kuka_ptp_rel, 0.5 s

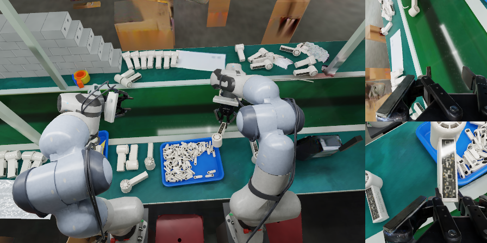R joints -2 30 3 -100 7 91 28, 470 -246 117, -64 15 -75, 43 88 -19, 26. L joints 7 -8 5 -138 -65 129 0, 543 254 280, 41 -66 -64, -65 28 -71, 56. Camera -134 19 1192, 52 -3 -86, -6 -100 -1

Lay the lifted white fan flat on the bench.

R: PTP_REL {A1 -3.73, A2 -0.43, A3 -1.28, A4 -10.30, A5 -7.50, A6 15.07, A7 -19.31}
R: GRIP(0.0)
L: PTP_REL {A1 0.09, A2 0.11, A3 -0.08, A4 0.11, A5 -0.02, A6 -0.01, A7 0.01}
L: GRIP(55.7)
